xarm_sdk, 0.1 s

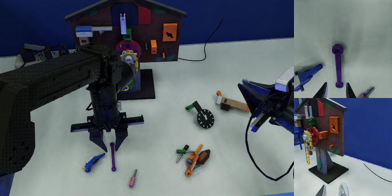R 370 -240 188, 77 63 8, 63 -77 0, 14. L 328 80 36, -25 -1 -97, 6 -100 0, 21. Camera -43 22 618, 68 -6 -73, -9 -100 0
right.set_servo_cartesian([370.0, -240.2, 187.6, -2.2, -85.2, -138.4])
right.set_gripper_position(135)
left.set_servo_cartesian([328.0, 79.6, 36.4, 180.0, 14.8, 3.2])
left.set_gripper_position(197)

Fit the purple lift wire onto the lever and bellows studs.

right.set_servo_cartesian([370.0, -240.2, 187.8, -1.8, -85.1, -138.9])
right.set_gripper_position(123)
left.set_servo_cartesian([328.2, 77.7, 25.3, 179.8, 14.6, 3.0])
left.set_gripper_position(186)
